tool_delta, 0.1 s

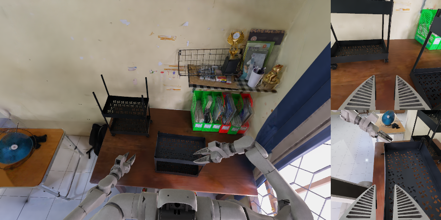R 213 1018 424, -71 70 6, 12 3 99, 39. L -229 1176 508, 25 54 80, 96 -5 -27, 43. Camera 1389, 1 78 62, 100 -2 0

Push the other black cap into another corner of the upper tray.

R500500500500500500501 L434474493519472486501
